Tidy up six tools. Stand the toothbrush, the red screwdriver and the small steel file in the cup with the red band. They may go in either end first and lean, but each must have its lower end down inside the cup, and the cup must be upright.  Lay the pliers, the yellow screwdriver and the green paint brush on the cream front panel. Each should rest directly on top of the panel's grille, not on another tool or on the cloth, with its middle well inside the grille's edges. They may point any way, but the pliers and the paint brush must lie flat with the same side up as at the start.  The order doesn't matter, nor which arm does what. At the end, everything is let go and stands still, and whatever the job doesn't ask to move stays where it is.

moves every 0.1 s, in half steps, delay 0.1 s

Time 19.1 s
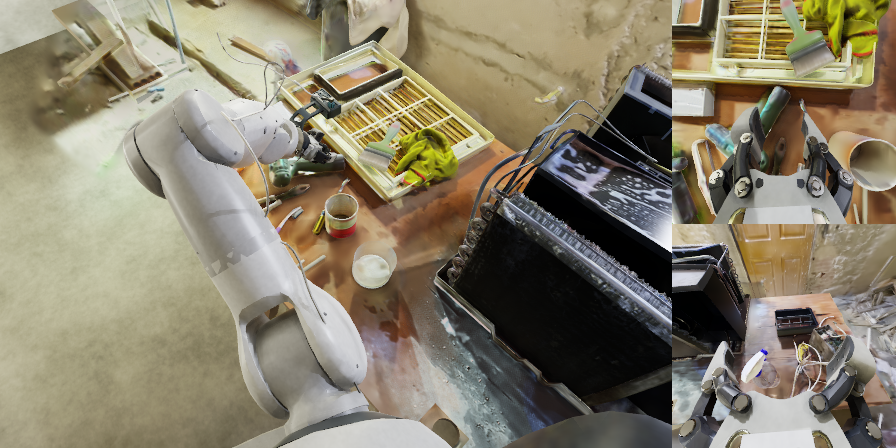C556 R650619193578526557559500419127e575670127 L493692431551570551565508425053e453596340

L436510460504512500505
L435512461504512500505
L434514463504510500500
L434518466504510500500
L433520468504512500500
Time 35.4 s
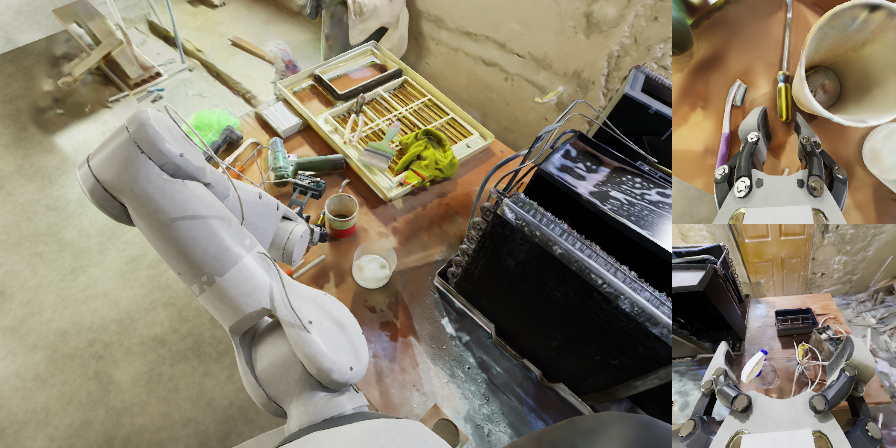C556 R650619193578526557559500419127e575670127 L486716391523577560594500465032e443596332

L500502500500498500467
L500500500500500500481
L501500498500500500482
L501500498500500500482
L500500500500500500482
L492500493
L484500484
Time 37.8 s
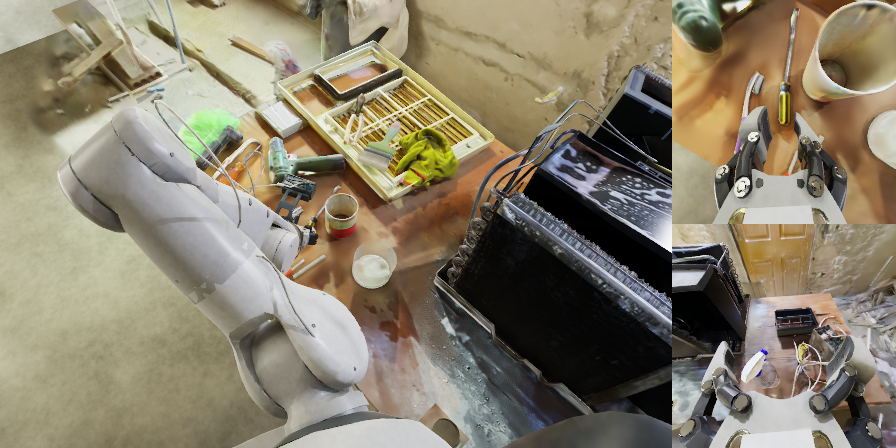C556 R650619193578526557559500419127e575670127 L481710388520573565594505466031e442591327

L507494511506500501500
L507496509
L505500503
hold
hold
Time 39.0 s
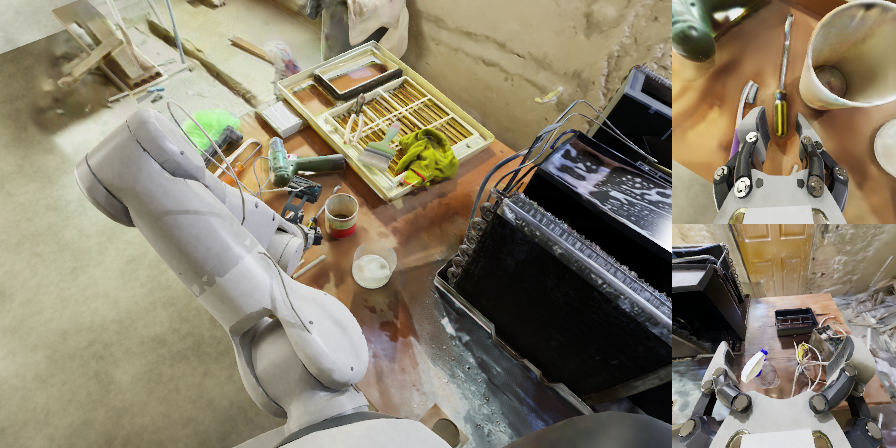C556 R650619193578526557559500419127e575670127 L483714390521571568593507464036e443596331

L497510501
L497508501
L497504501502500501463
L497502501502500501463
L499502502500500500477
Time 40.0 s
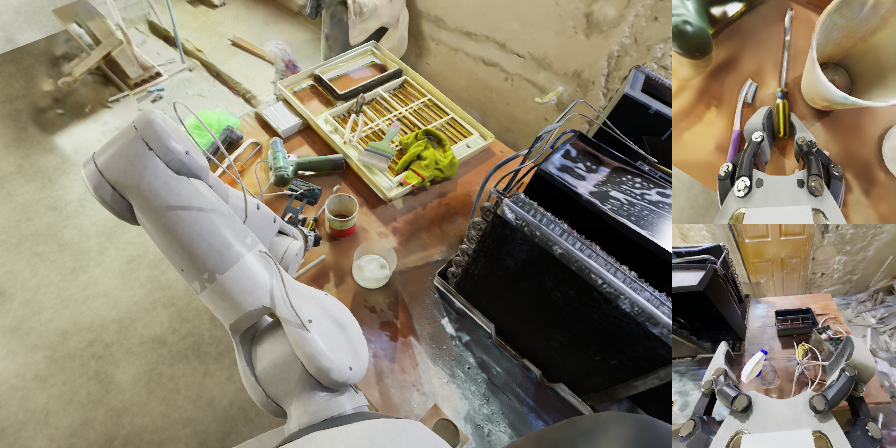C556 R650619193578526557559500419127e575670127 L483715391521570568593507464019e443597333

L500466500
L501456503
L501458503
L501462503
L502478501
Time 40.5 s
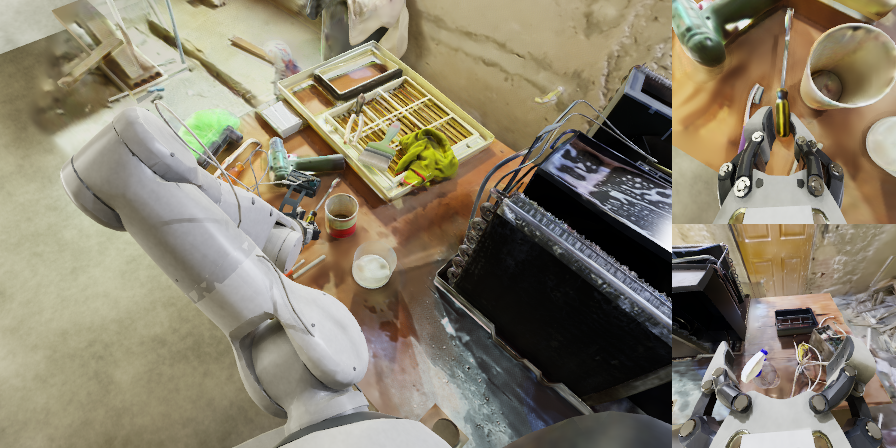C556 R650619193578526557559500419127e575670127 L482708390521571568593507464019e442592327

L502490504
L502496501
L501496503
L501496503
L499496502
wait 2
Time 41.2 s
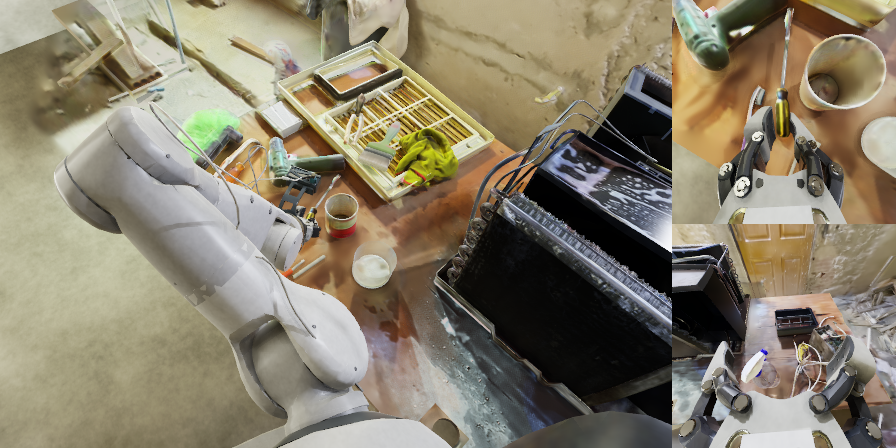C556 R650619193578526557559500419127e575670127 L483706391521570568593507464019e442590325

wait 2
L495478516
L489458531
L476444560
L469444579
L475452585
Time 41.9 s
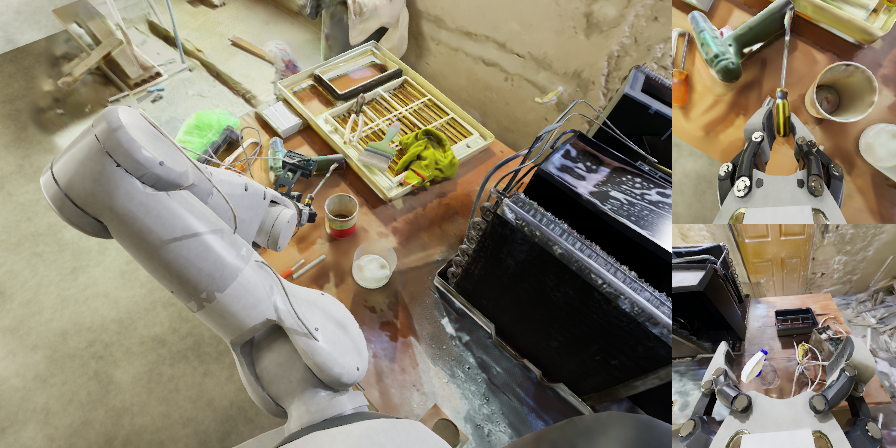C556 R650619193578526557559500419127e575670127 L480698398522571567593506463019e442586321

L488462579
L495470571502496501490
L499482546
L515490546501496498490
L528496556498494499490
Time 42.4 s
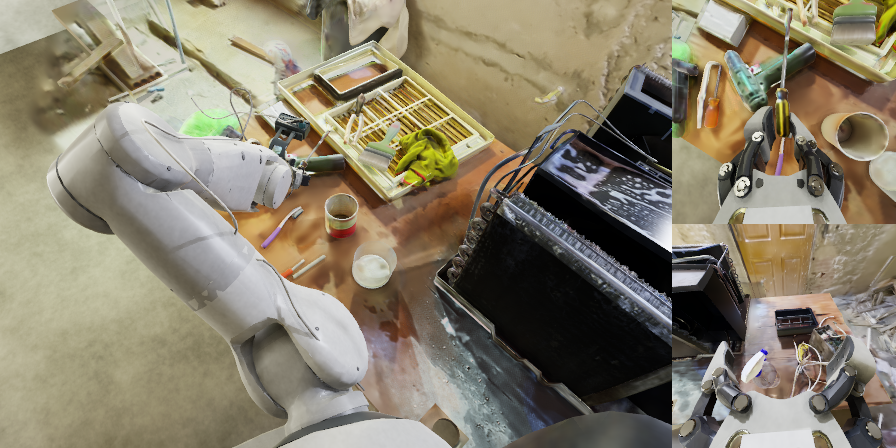C556 R650619193578526557559500419127e575670127 L477691414519571568594508466019e444587323

L534492569500494500490
L524494546
L528498542503494499490
L536504549500492500490
L552504558501494498490
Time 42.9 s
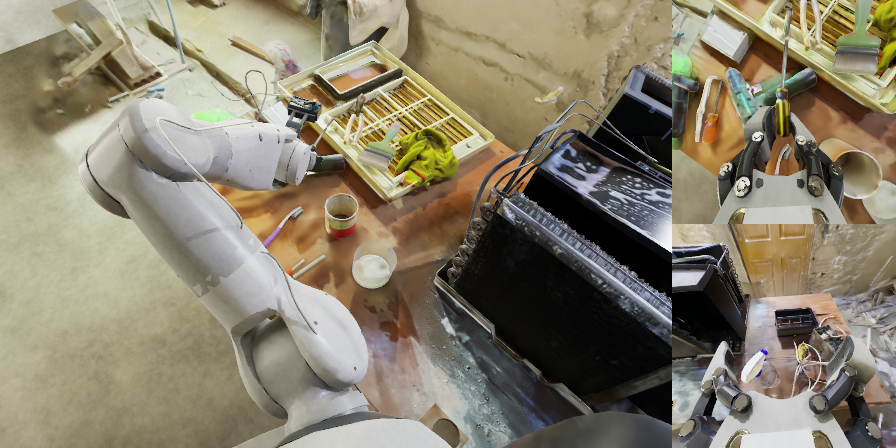C556 R650619193578526557559500419127e575670127 L484690427515571569595508471019e446592331

L532500540
L534504536501494498490
L540508547500490500490
L557508552499492497490
L538504534
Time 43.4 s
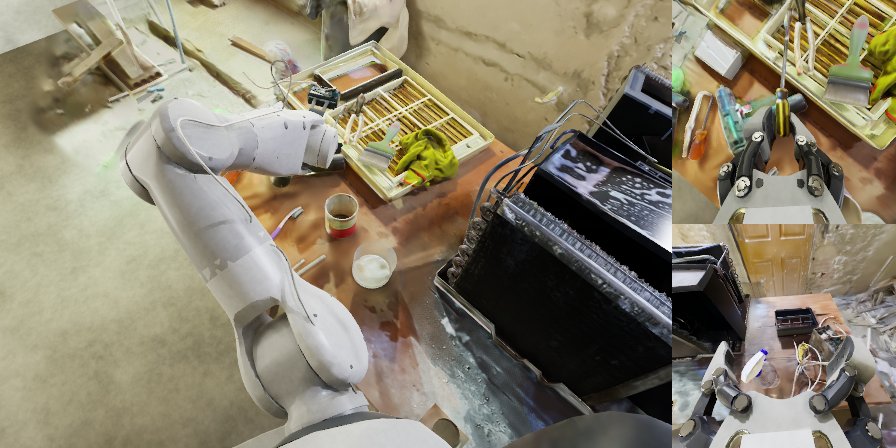C556 R650619193578526557559500419127e575670127 L494692438511571570597508477019e450600341

L535504535501494498490
L541510545500490500490
L558512551500490500490
L538508534
L538508534501494498490
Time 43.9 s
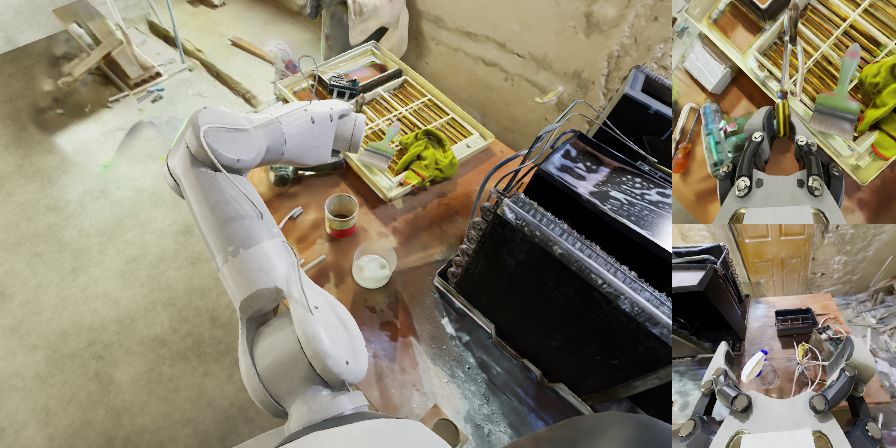C556 R650619193578526557559500419127e575670127 L504694448506571570598508484019e457612350

L541514545501492498490
L553518545500492496490
L550518546499490497490
L553520548499490497490
L541516533500492496490
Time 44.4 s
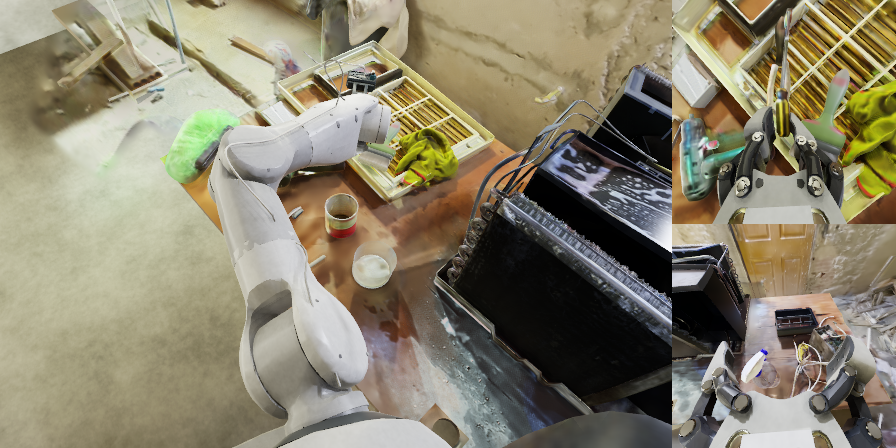C556 R650619193578526557559500419127e575670127 L515698459501570571599509490019e467627356

L534520529499492495490
L533524535499492497490
L533532526499494497490
L527532518499494497490
L512526512
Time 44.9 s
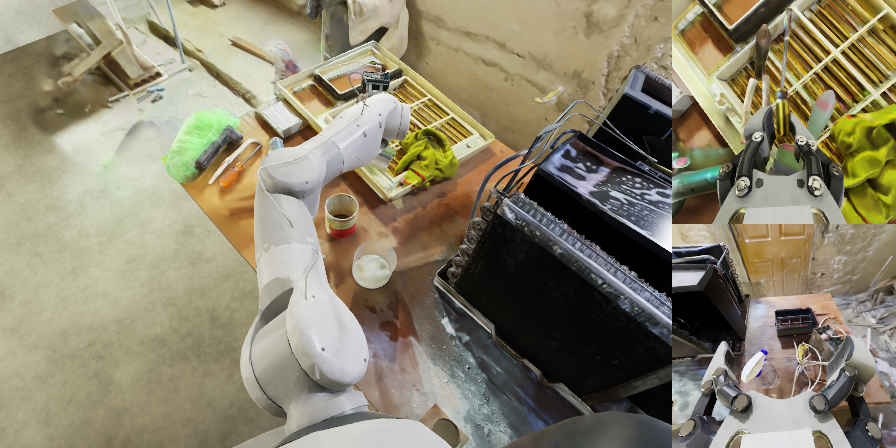C556 R650619193578526557559500419127e575670127 L523704467498570571600508495019e480640359

L507524504
L501512503500500500514
L500506500500500500512
L500502500500500500509
hold
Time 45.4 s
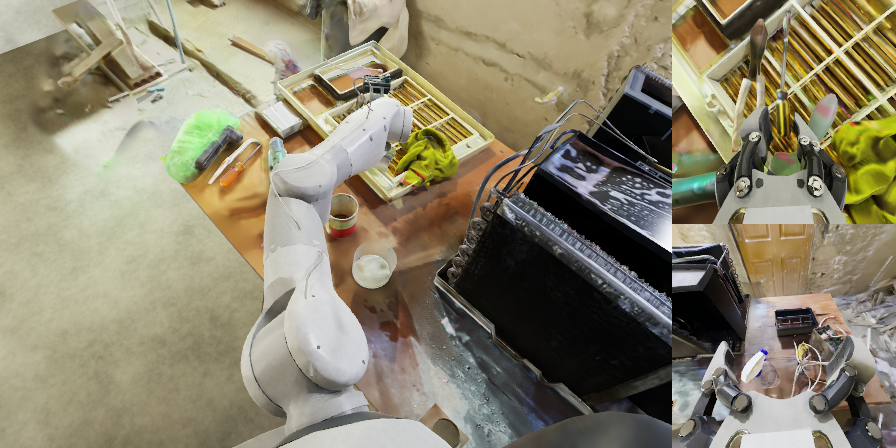C556 R650619193578526557559500419127e575670127 L524707468497570571600507497029e484643359

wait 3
L501488498
L502476497
L500460496
L498452492
L500456488
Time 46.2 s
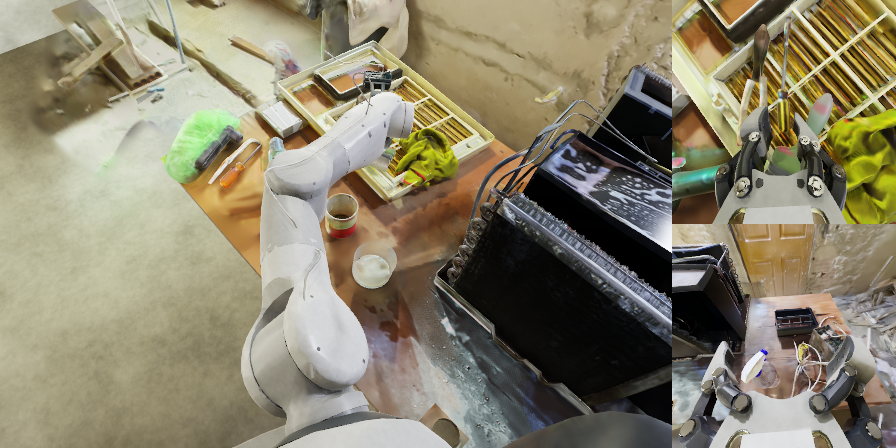C556 R650619193578526557559500419127e575670127 L524702467497571571600507497029e482641359

L501462487
L502478492
L501490498
hold
hold
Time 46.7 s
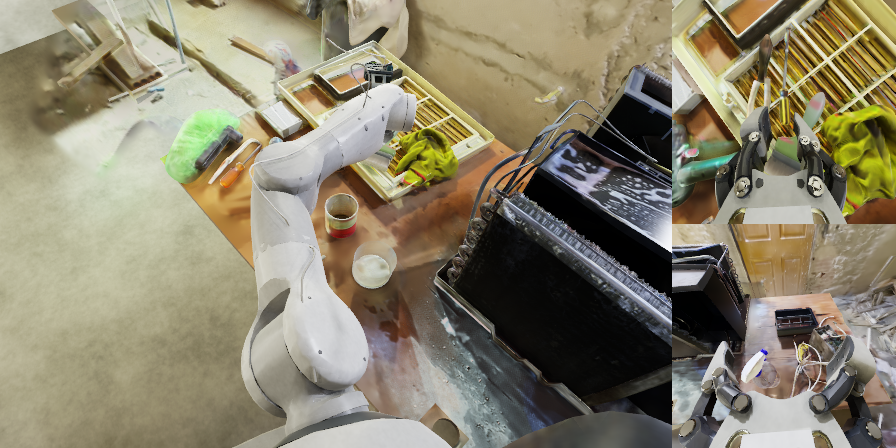C556 R650619193578526557559500419127e575670127 L524697465498571571600507496029e477636359

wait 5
L485490482498504499500
L470480461498508499500
L454482452499512502500
L454494445496514502500
L454500445495514504500
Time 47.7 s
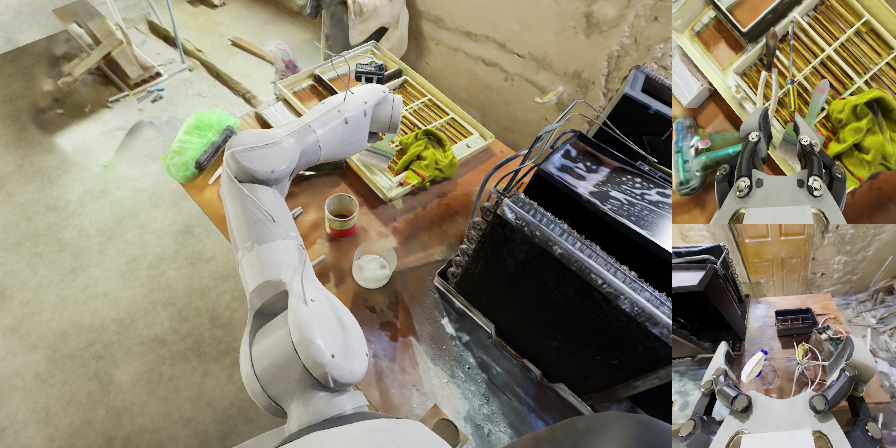C556 R650619193578526557559500419127e575670127 L519693457503572570599505491029e466626356

L453500447498512503500
L452502444498512503500
L449504440496514502500
L466504459497510501500
L465504461496508502500
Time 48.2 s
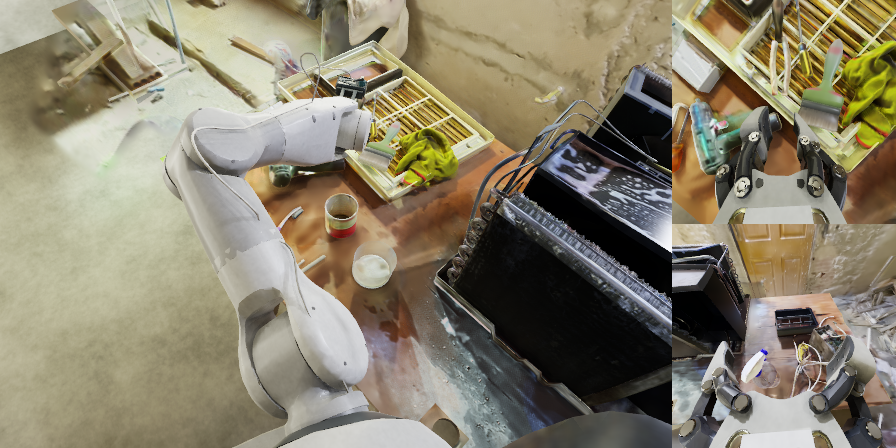C556 R650619193578526557559500419127e575670127 L507692444510573567598506479029e455609348

L463504448496512500500
L452502444496512500500
L467504462497506501500
L471504459497508501500
L467504446496512500500
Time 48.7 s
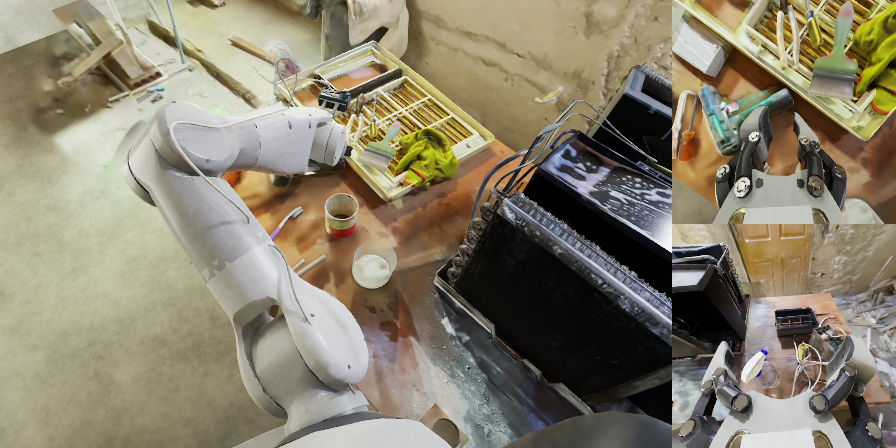C556 R650619193578526557559500419127e575670127 L499693433516575564595505471029e449601340

L451502441497512501500
L471504459497508501500
L472506458497506501500
L470504445498512499500
L459506436497512501500
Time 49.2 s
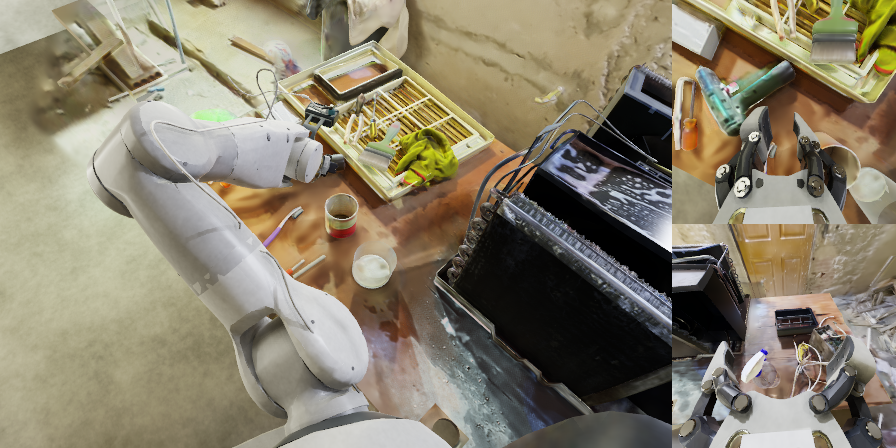C556 R650619193578526557559500419127e575670127 L491693421522576561592504461029e445594332

L472506458497506501500
L477506456496508500500
L475506444497512501500
L462508434496510502500
L476508454496508500500
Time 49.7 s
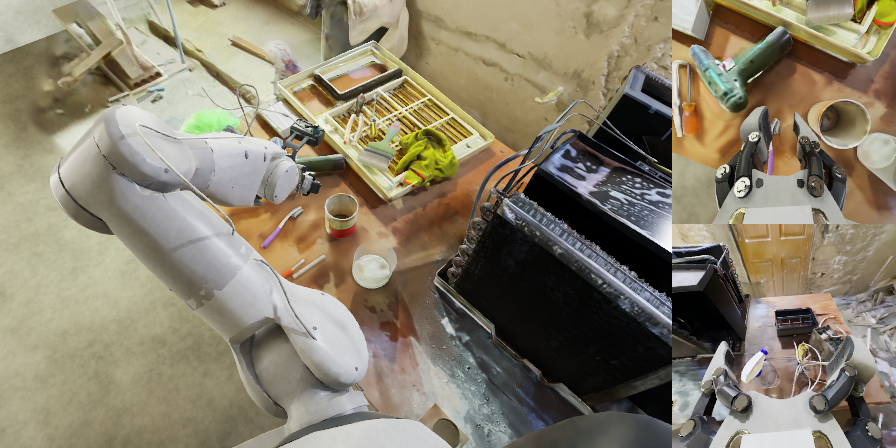C556 R650619193578526557559500419127e575670127 L483695407528578557588504452029e442588323

L477506456497508501500
L475506444497510501500
L468510432496510500500
L478508455497506501500
L479508453497506501500
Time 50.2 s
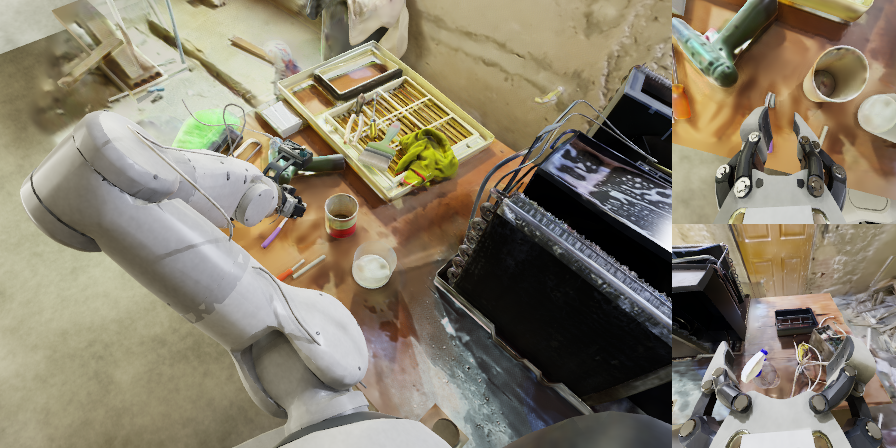C556 R650619193578526557559500419127e575670127 L477696394532579552583503444029e442583315

L480508439498512499500
L473512431497512501500
L481508454497506501500
L483510453497506501500e492496474
L482512440497510501500e490496469
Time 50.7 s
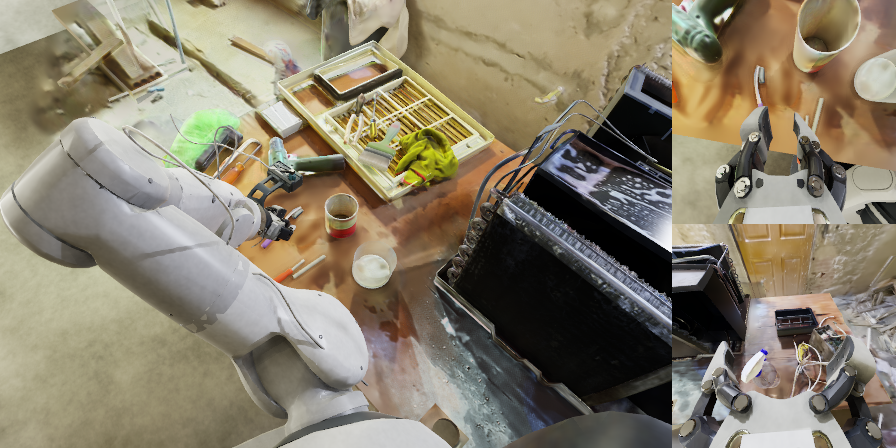C556 R650619193578526557559500419127e575670127 L472698380536580548578503437029e442580309

L478514431496510500500
L484508456498506499500
L484512456498504499500
L484516449497508501500
L482518448496508500500
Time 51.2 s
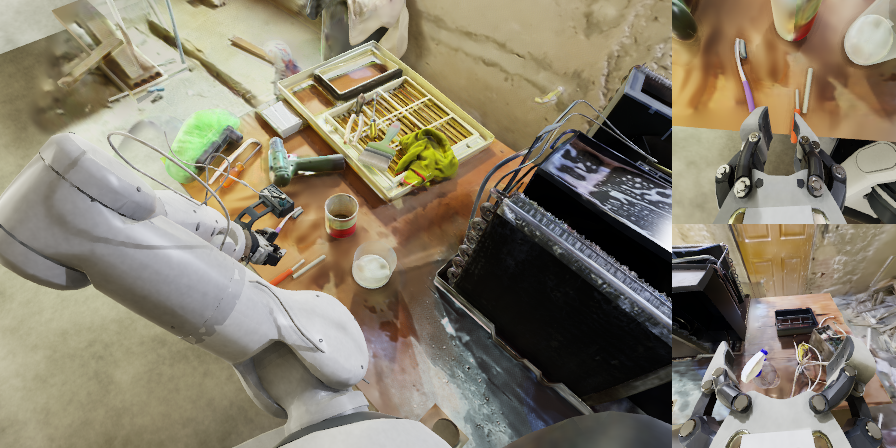C556 R650619193578526557559500419127e575670127 L468701367540581543572502430029e440579304

L491510472
L492510479498502499500
L493514477
L491516476500502500500
L495512481500504500500
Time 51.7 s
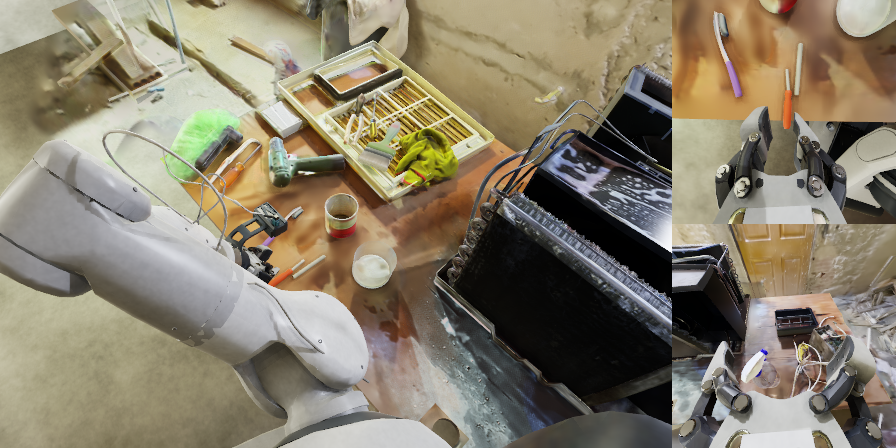C556 R650619193578526557559500419127e575670127 L465705359541582540569501427029e439580303

L497510485
L499510490
L500512493
L500512496
L500512496498502499500
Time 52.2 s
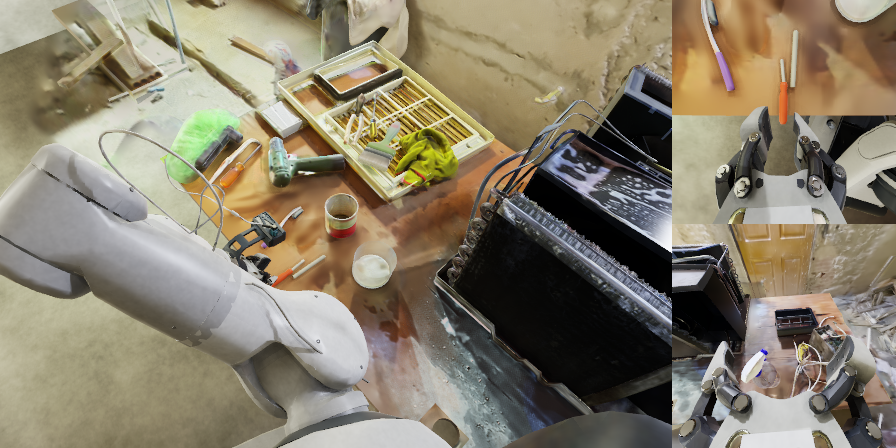C556 R650619193578526557559500419127e575670127 L465707356542582540568501426029e438581303

L499510497
L499508497
L499506497
hold
hold
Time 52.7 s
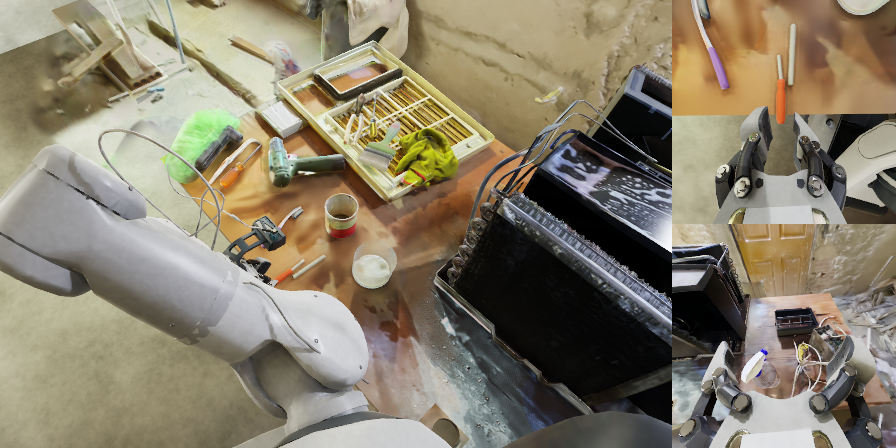C556 R650619193578526557559500419127e575670127 L464709355542582539567500426029e437583304

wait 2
L499512502
L498526503500502500500
L499528502
L499524502
L500518500
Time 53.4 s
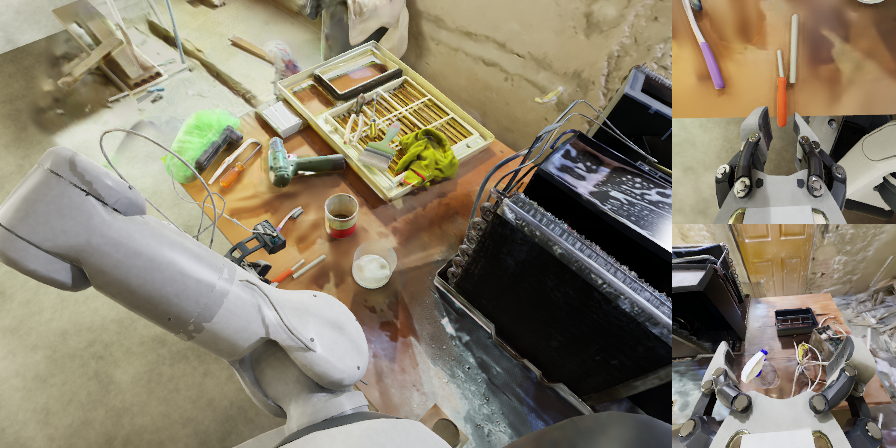C556 R650619193578526557559500419127e575670127 L464714355543582539566501425029e435586307

L500514500
L500510500
L500508500
L500504500500500500470
L500502500500500500470
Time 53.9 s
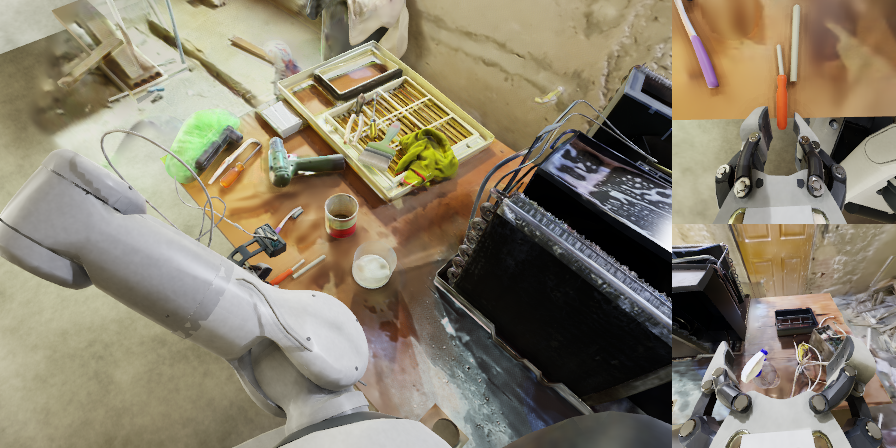C556 R650619193578526557559500419127e575670127 L464717355543582538566500425023e434589309

L500500500500500500483
L500500500500500500487
L500500500500500500487
L500500500500500500487
L500490500
L500480500
L500466500
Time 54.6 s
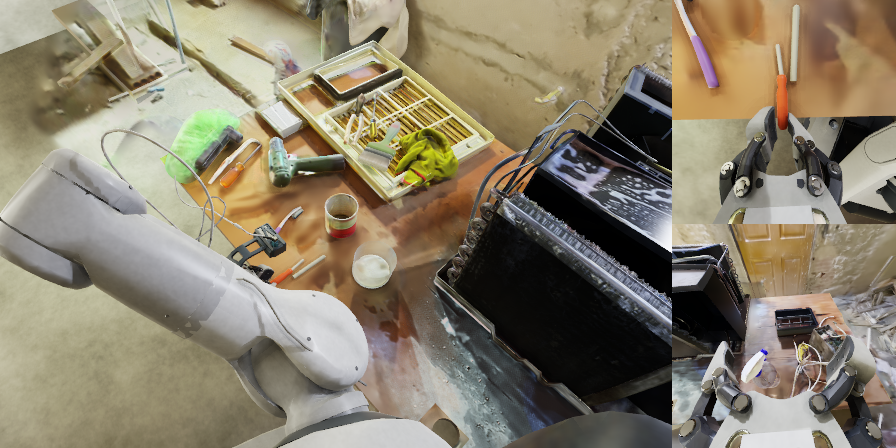C556 R650619193578526557559500419127e575670127 L464716355543582538566500425014e434588308

L500458500
L499460502
L499466502
L500482500
L500494500
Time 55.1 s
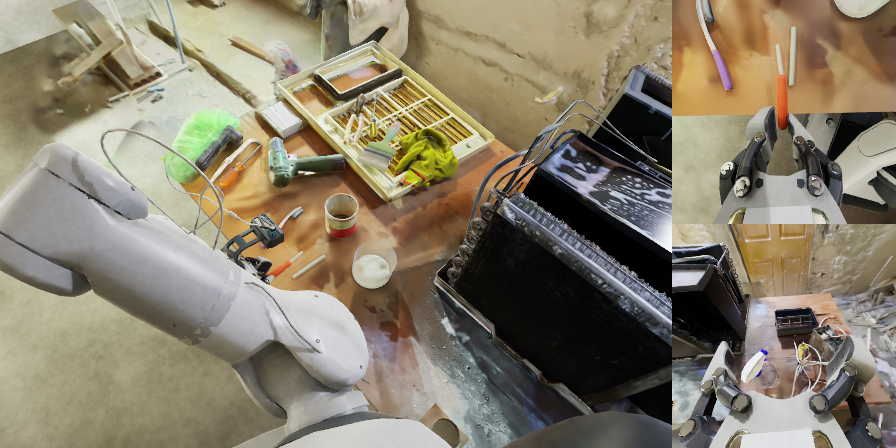C556 R650619193578526557559500419127e575670127 L464707355543582538566500425014e438581303

hold
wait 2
L506476506497504505490
L512454512494508510490
L521444524493516517490
L525444529490520522490
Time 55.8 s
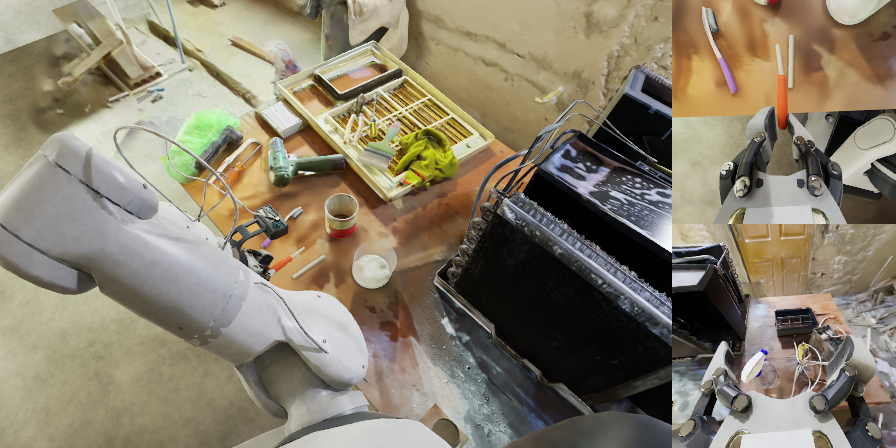C556 R650619193578526557559500419127e575670127 L465701356540585534564501423014e444576302

L529444533489522526490
L531444534488524528490
L533446535490526529490
L530448539493524528490
L532454537493524528490
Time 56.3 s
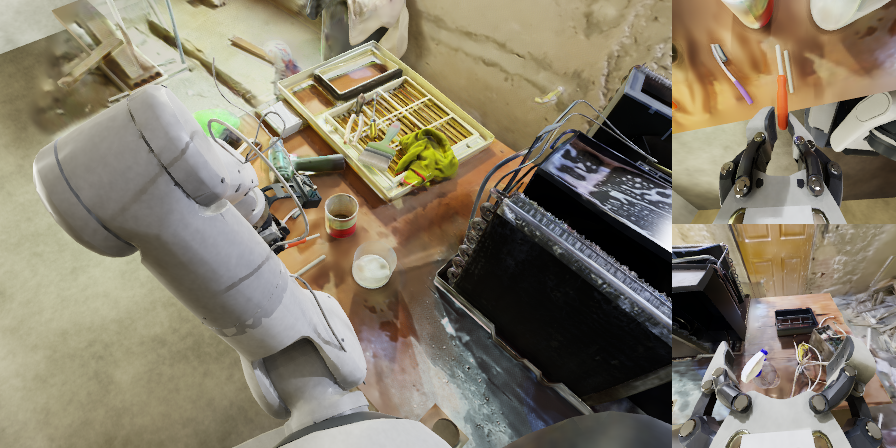C556 R650619193578526557559500419127e575670127 L473688363524596517548503412014e462566304

L529456538493524531490
L529460538493522531490
L528464540495522532490e558494520
L528470540496522530490e552498522
L532474537497522528490
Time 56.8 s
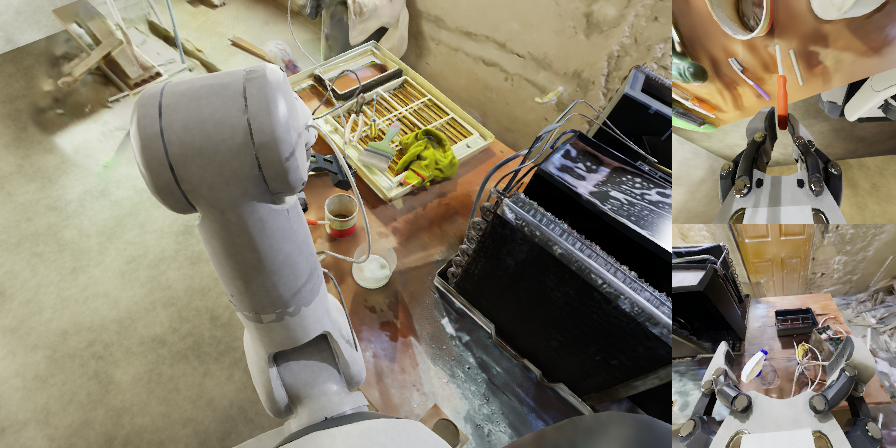C556 R650619193578526557559500419127e575670127 L480678372499600508529507405014e479562309

L528480535498522531490
L528482535500522532490
L527484537500520532490
L525488536500520532490e550514525
L525492536502520532490e544516524
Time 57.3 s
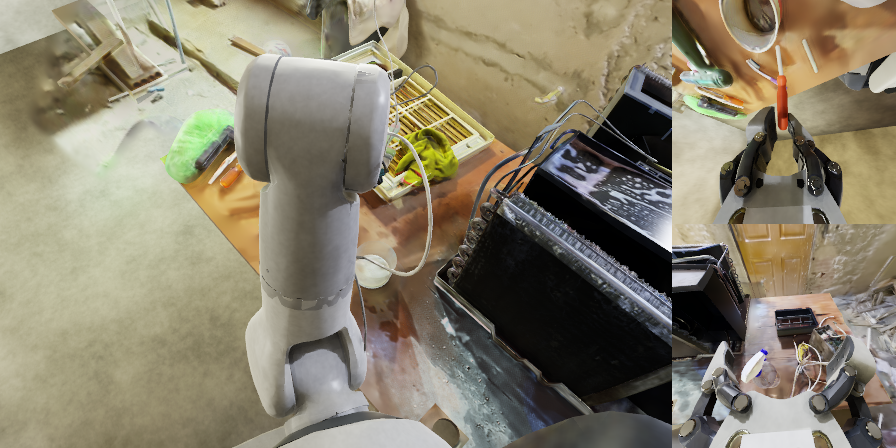C556 R650619193578526557559500419127e575670127 L486673380472596508508511401014e495563314

L529496533503518527490
L518500520502510517490
L513500517504508514490
L511496520504510516490e519510511
L513496517503510515490e513510513
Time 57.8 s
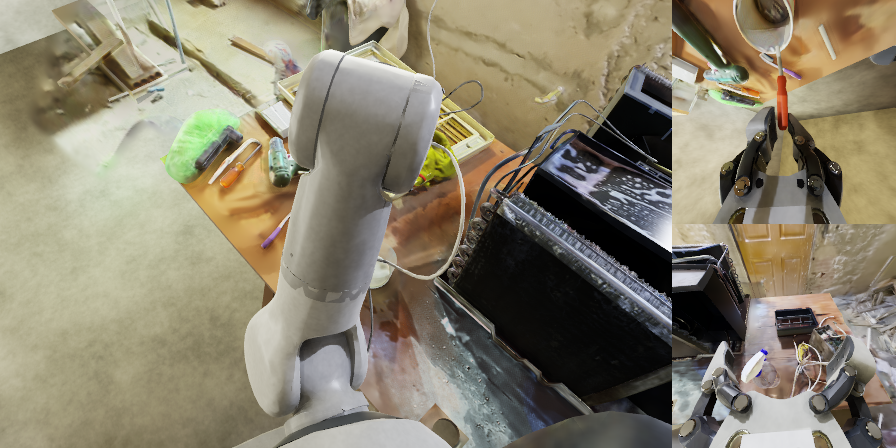C556 R650619193578526557559500419127e575670127 L490672386455588514494513401014e505567318

L512502514503508511490
L509504512502506508490
L507502511502506508490
L506500510502504508490
L505502508501502505490
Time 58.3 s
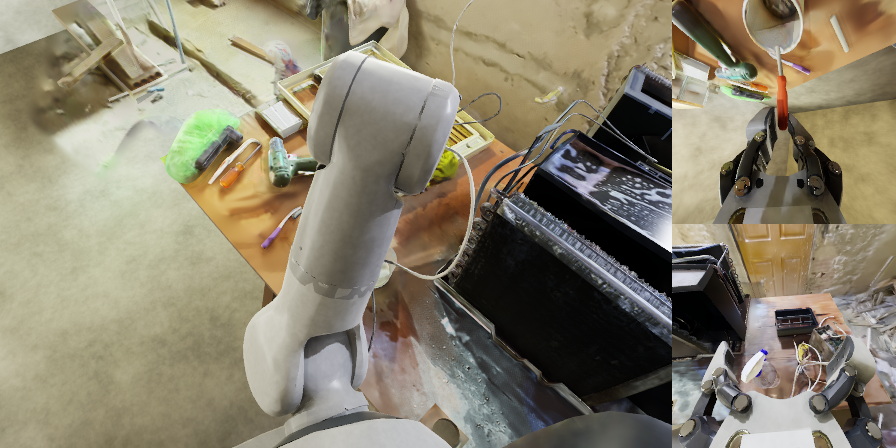C556 R650619193578526557559500419127e575670127 L492673389448583519487514402014e509569320

L506504510501504505490e501506510
L504506509503504506490e500506512
L504506505
hold
hold
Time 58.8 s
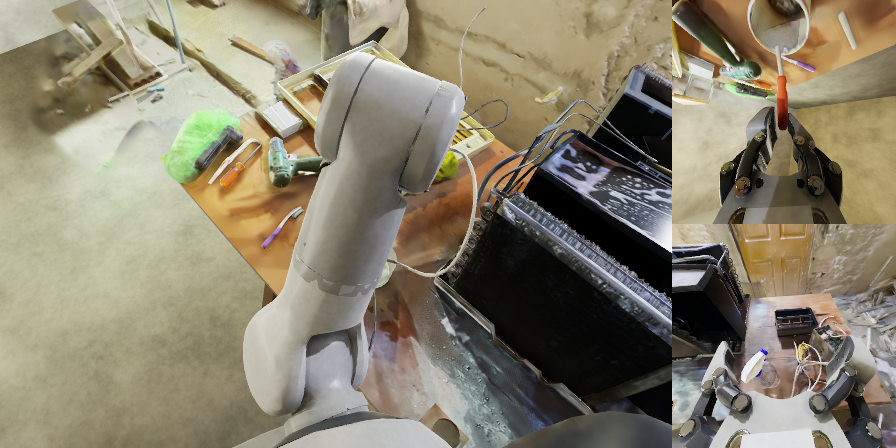C556 R650619193578526557559500419127e575670127 L493673391445581521484515402014e511570321

hold
L504518500
L508534502
L511552502
L514562504
L512562503
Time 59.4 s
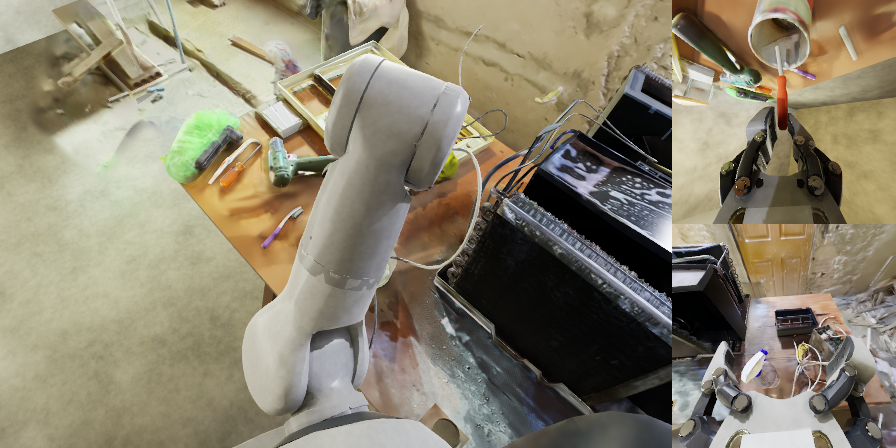C556 R650619193578526557559500419127e575670127 L495681392445581522484516402014e513573325

L511558502e506530536
L508548502e501526533
L509542501
L505530503
L503522502
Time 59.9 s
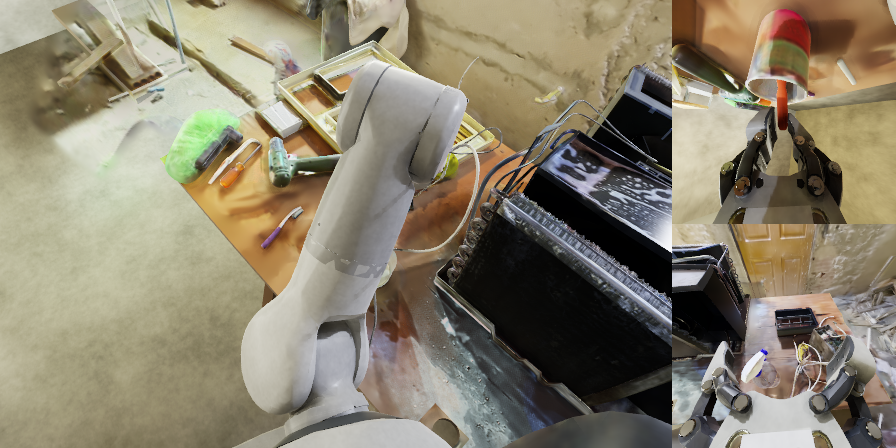C556 R650619193578526557559500419127e575670127 L497693392445581521484515402014e515580332

L503510502498500499514
L502504501498500499509
L502502501500500500506
hold
hold
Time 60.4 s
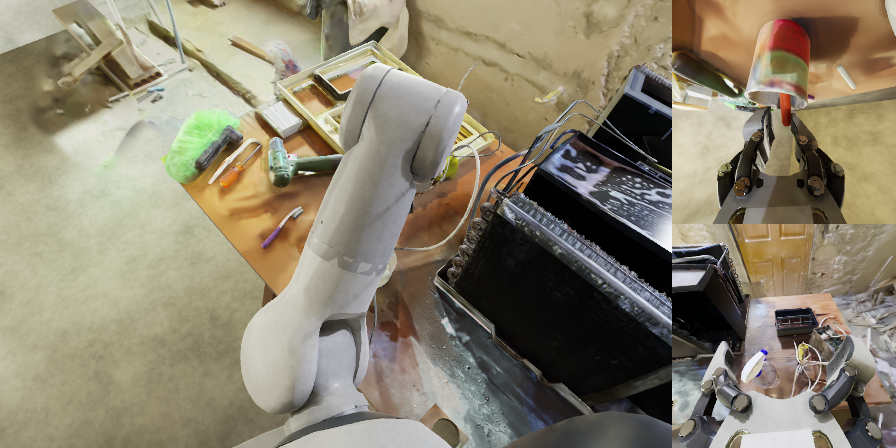C556 R650619193578526557559500419127e575670127 L498696392445581521484514402022e516582334

hold
L504486500
L508474498
L512462500
L512456500
L509458501
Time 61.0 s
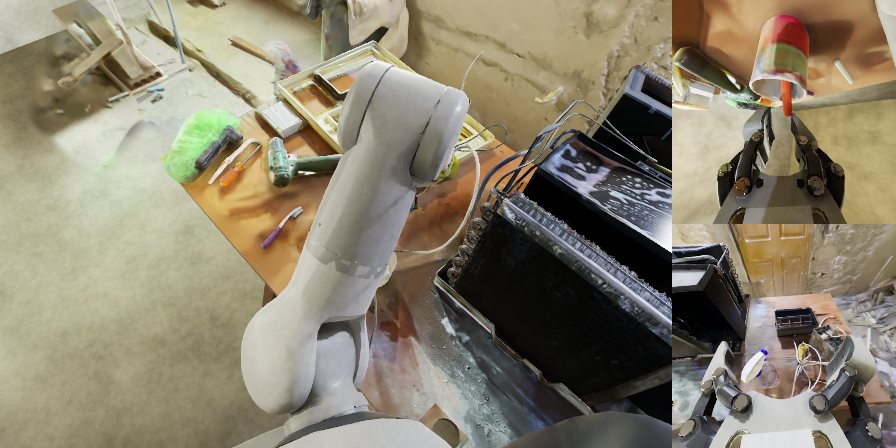C556 R650619193578526557559500419127e575670127 L500690392445581521484514402022e515579331

L507462500
L504478500
L502490501
hold
hold
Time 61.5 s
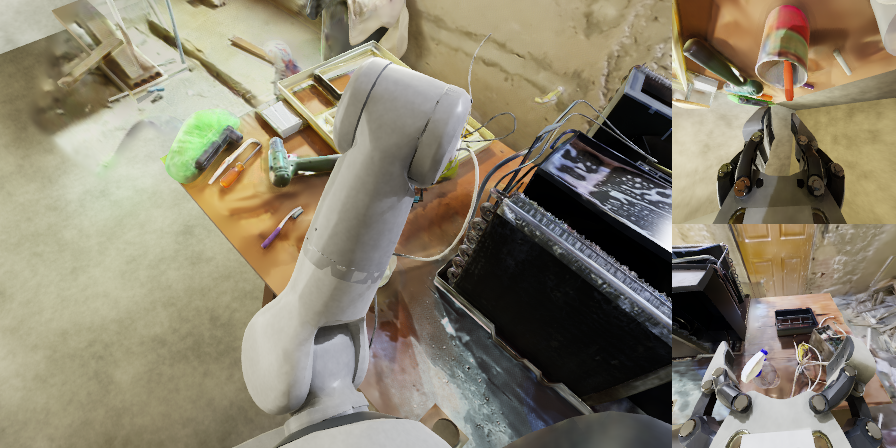C556 R650619193578526557559500419127e575670127 L501685392445581521484514402022e514576328

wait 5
L494496490500496493500
L490490482497492485500
L484498472497486477500
L479510464496482472500
L475520460497480470500
L473524459497480470500
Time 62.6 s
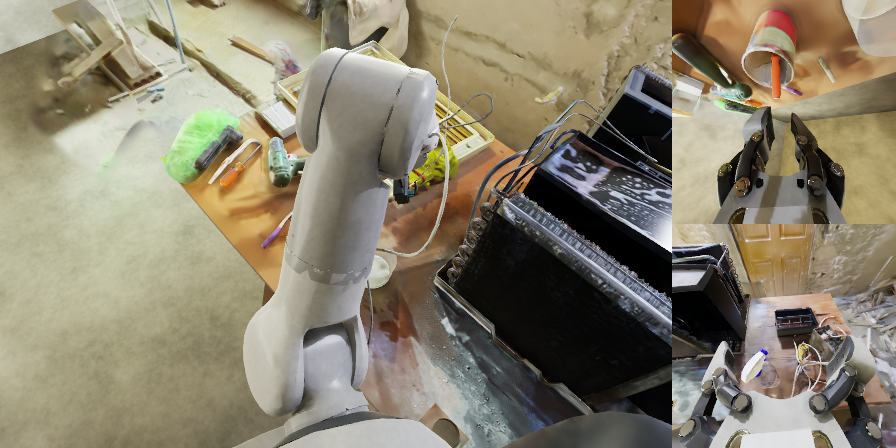C556 R650619193578526557559500419127e575670127 L498684386458590515497515401022e504571326

L474526457498480468500
L474526457499480469500
L475524460500480468500
L474524461502480469500e420494486
L473524463504478470500e421496484
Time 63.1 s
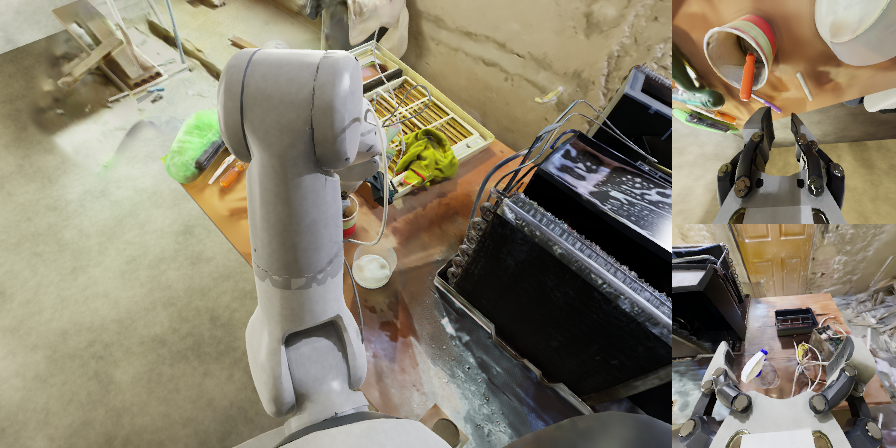C556 R650619193578526557559500419127e575670127 L492690377483598510518513402022e488567322

L477526463503480467500
L475524467505480468504
L474524469507478469500
L475524471508478470500
L475522471510478471500
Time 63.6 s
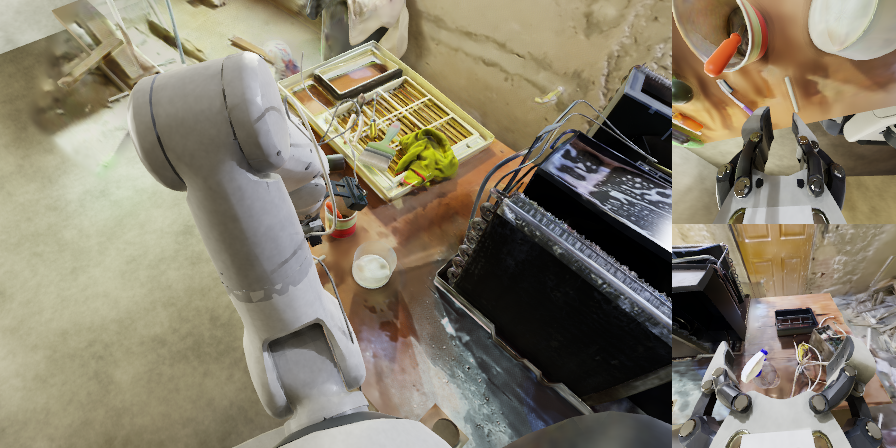C556 R650619193578526557559500419127e575670127 L486696370510598516538511408025e471567318

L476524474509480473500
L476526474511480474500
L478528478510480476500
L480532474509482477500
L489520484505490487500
